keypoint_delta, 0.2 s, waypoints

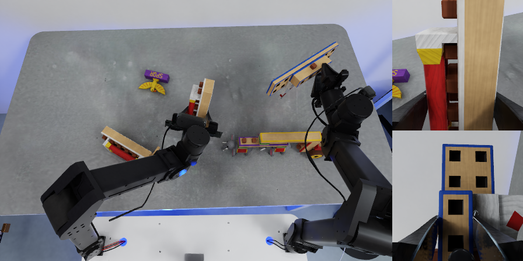R 366 595 463, -8 0 100, 0 100 0, 31. L 1 703 378, 15 32 94, 97 11 -19, 61. Camera 847, 0 91 41, 100 0 0

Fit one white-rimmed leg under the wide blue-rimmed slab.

R500500500501531500500469500 L504506495443442526522457502
